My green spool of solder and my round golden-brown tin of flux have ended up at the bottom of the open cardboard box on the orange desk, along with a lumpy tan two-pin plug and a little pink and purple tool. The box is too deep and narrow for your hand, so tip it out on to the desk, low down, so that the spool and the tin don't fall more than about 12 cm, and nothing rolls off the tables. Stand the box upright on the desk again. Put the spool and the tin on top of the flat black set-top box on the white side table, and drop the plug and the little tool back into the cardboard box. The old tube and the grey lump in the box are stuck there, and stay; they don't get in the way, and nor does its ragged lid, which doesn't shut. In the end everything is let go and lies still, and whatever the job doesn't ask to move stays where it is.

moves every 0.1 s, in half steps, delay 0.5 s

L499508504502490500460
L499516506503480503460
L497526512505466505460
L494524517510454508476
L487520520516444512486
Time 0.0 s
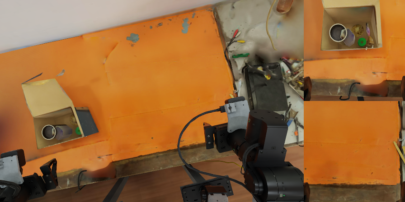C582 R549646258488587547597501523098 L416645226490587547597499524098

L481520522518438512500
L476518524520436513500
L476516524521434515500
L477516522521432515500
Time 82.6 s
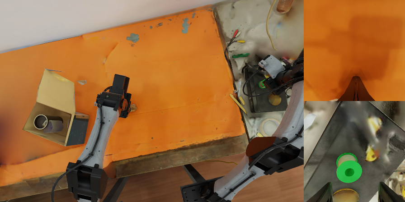C582 R616697301510598519574480564050 L466720276502600503520496598000

L502444509509500498500
L504448509509500498500
L504446511511500498500
L505444513511500498500
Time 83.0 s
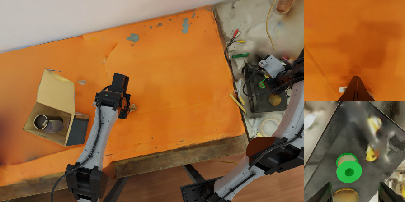C582 R616697301510598519574480564050 L466716275501600501520499598000

L503444513511500498500
L503450513511500498500
L502460511511500498500
L502468509511500498500
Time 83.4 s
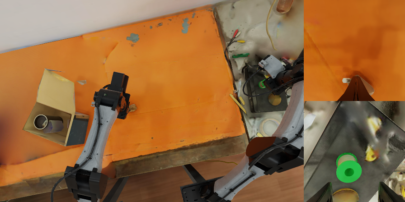C582 R616697301510598519574480564050 L466713275501600500520500598000

L503468513511500498500
L504468511511500498500
L504470511511500498500
L502472511511500498500
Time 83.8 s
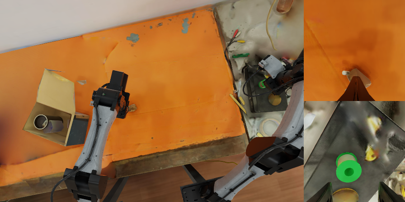C582 R616697301510598519574480564050 L466710275501600500520500598000

L502480511509500498500
L502492509
L501506506
L501510504
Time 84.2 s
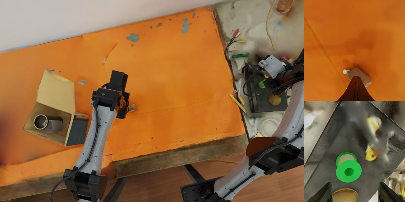C582 R616697301510598519574480564050 L466708275501600501520499598000

L502508502
L500508500
L500510498
L500508498
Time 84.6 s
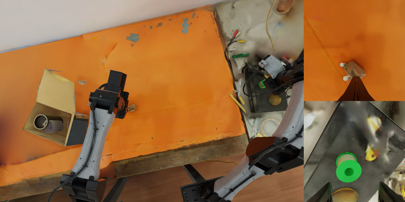C582 R616697301510598519574480564050 L466705276502600505520494598000

L500508498
L499508496
L499508496
L499508496
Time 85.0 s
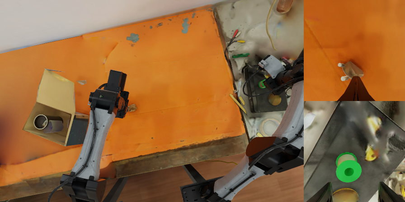C582 R616697301510598519574480564050 L466705277502600506520493598000

L500508498
L500506498
L500506500
L507504497498492500540
L513504497498484500540
L522502494498472500533
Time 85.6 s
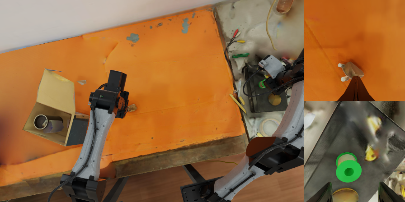C582 R616697301510598519574480564050 L466705276502600506520494598000

L528502492498466500510
L524500493498470500505
L520500494498470500500
L515500495498470502500
L515500495498470502500
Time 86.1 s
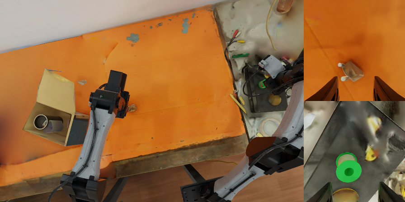C582 R616697301510598519574480564050 L467705276502600506516494599044

L513498497498476502500
L515498497500476502500
L513496497500474502500
L509496498500478502500
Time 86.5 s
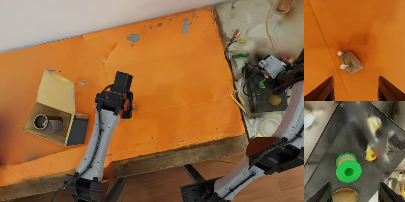C582 R616697301510598519574480564050 L471705275502600506503494600048

L509496498500482502500
L506496499500486502500
L504496499500490502500
L502496500500492502500
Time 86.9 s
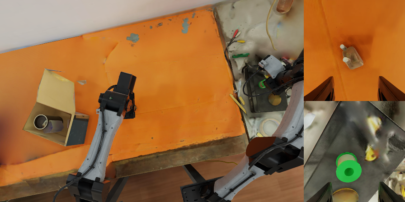C582 R616697301510598519574480564050 L473705275502600505492495600048

L502496500500494502500
hold
hold
hold
